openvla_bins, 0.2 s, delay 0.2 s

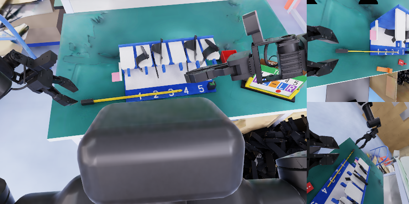R 112 -77 630, -82 14 55, 45 -43 78, 15. L -316 -24 824, 48 37 79, 15 86 -49, 52. Camera 775, 0 -50 -87

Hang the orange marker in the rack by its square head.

131 141 146 145 116 124 37 128 128 128 128 128 128 124
